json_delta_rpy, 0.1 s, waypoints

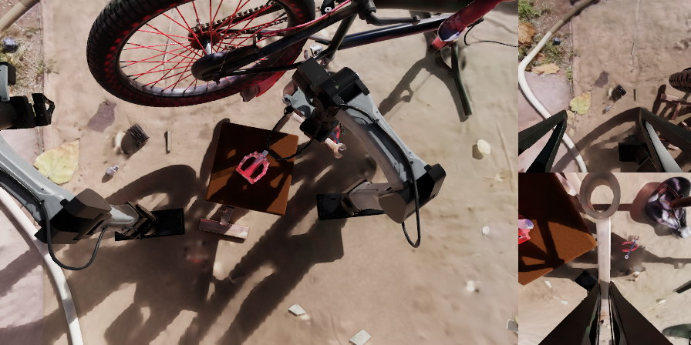R 186 -194 309, -5 1 -100, 71 -70 -4, 14. L 276 473 424, 50 1 -87, -2 -100 -2, 98. Camera -46 -21 1158, 16 -2 -99, -10 -100 0

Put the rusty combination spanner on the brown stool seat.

{"right": {"position": {"x": 3.0, "y": 29.9, "z": 20.0}, "rotation": {"roll": 2.0, "pitch": -1.1, "yaw": 0.2}, "grip": 0.00}, "left": {"position": {"x": 0.0, "y": 0.0, "z": 0.1}}}
